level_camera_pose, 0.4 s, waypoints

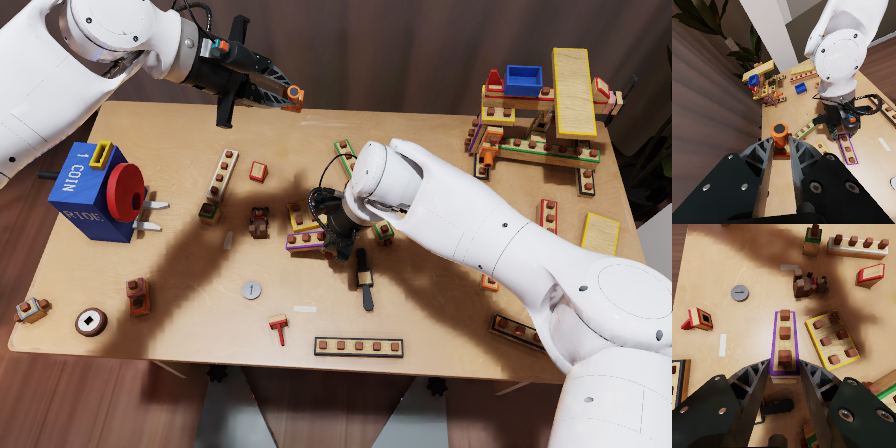R -18 758 371, -38 92 7, 12 -2 99, 30. L -72 496 479, 74 64 19, -16 44 -88, 14. Camera 829, 0 88 47, 100 0 0
R495690343462592507512498599030 L482624370574564519484544412014

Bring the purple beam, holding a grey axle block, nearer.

R493691341463593503506500600000 L482624370574564519484544411000
